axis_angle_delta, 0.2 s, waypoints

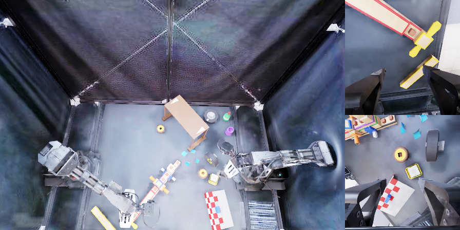R -25 -270 183, -4 41 -91, 64 -69 -34, 57. L -201 181 134, -3 11 -99, -100 3 3, 57. Camera -228 6 1245, 42 -3 -91, 1 -100 3

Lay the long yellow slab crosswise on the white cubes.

right position: 0.0 0.0 0.0; rotation: 0.62 0.55 0.57 0.3; gripper: 5.8
left position: -4.1 11.0 -6.0; rotation: -0.17 0.02 -0.99 31.2; gripper: 5.7
